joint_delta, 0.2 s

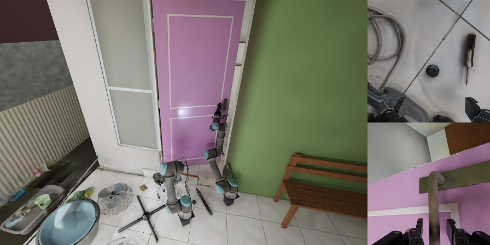R joints 85 -29 -59 -125 -120 -95, 516 -348 1151, 68 -55 48, 51 -12 -85, 40. L joints 85 -66 134 -172 -89 -5, 489 400 131, 24 0 -97, 0 100 0, 88. Camera -954 787 1932, 79 -36 -50, -40 -91 2

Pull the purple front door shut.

R492495507498507506501
